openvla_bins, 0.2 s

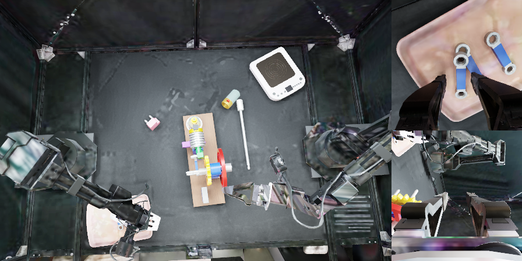R 80 154 750, -97 -14 21, -16 -33 -93, 27. L -200 295 991, -16 31 94, -96 -29 -7, 30. Camera 1053, 0 -23 -97

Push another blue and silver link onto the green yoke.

128 128 128 128 128 128 127 128 128 128 128 128 128 120
